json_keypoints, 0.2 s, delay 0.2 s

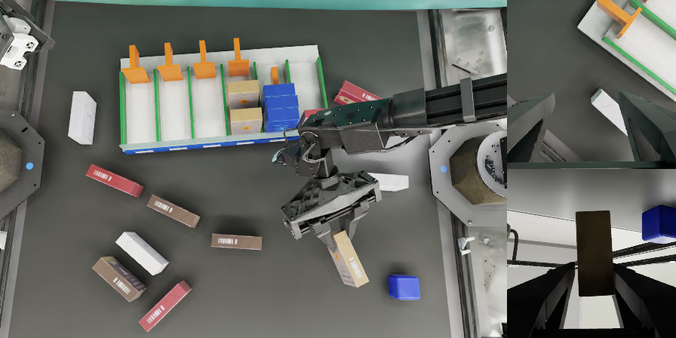R -132 -166 95, -69 -30 -66, 42 -91 -4, 19. L 161 298 216, 31 -32 -90, -73 -69 0, 42. Camera -137 -3 677, 21 -3 -98, 1 -100 4
{"right": {"points": [-48.4, -130.3, 174.2, -140.0, -147.9, 96.3, -123.4, -183.6, 94.7]}, "left": {"points": [124.2, 336.9, 323.2, 138.8, 277.0, 215.7, 183.9, 319.8, 215.9]}}

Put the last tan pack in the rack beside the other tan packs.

{"right": {"points": [19.9, -112.6, 279.2, -55.9, -102.7, 185.8, -40.0, -121.4, 174.8]}, "left": {"points": [124.2, 336.8, 323.1, 138.5, 276.9, 215.4, 183.9, 320.0, 215.7]}}
